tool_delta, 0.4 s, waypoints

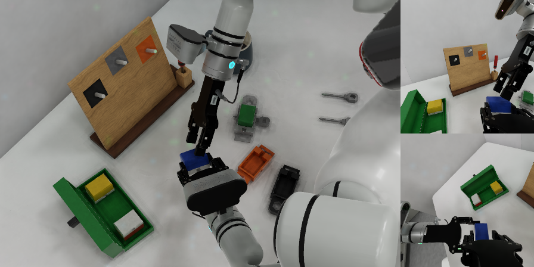R -7 936 514, -26 77 -58, -31 50 81, 45. L -6 963 480, -32 50 80, 93 0 37, 48. Camera 1079, 0 87 50, 100 0 0

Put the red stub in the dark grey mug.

R499499526500500500501 L499500499499500501488
